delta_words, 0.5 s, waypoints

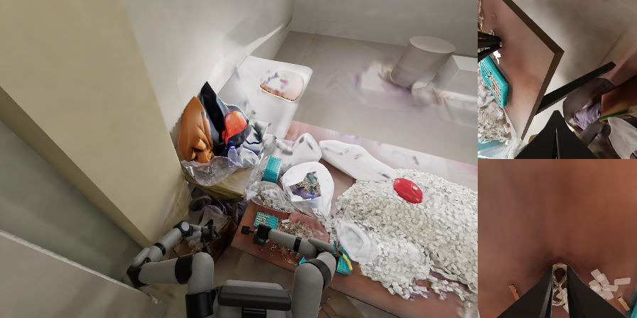R 108 1244 416, -6 100 3, 30 -1 95, 12. L -115 1201 424, 71 70 7, -70 71 -7, 0. Camera 1257, 0 77 63, 100 0 0

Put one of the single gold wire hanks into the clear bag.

R left 2 up 32 near 3 tipaway 0 close 5 L right 0 tipaway 0
